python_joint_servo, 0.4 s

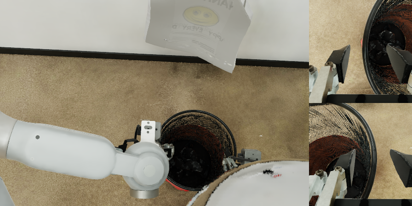R joints -4 34 -89 130 73 25 72, 311 -160 272, 71 6 -71, -1 -100 -9, 52. L joints -19 -51 83 -126 -126 -13 -71, 314 64 274, 34 -9 -94, -1 -100 9, 55. Camera 115 65 1180, 34 1 -94, 4 -100 0
right.servo_j([-0.065, 0.591, -1.547, 2.268, 1.275, 0.432, 1.265])
right.gripper.move(0.052)
left.servo_j([-0.326, -0.888, 1.442, -2.200, -2.208, -0.222, -1.231])
left.gripper.move(0.055)

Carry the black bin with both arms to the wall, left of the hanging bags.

right.servo_j([-0.068, 0.607, -1.525, 2.221, 1.309, 0.429, 1.228])
right.gripper.move(0.000)
left.servo_j([-0.325, -0.905, 1.480, -2.156, -2.202, -0.234, -1.187])
left.gripper.move(0.000)
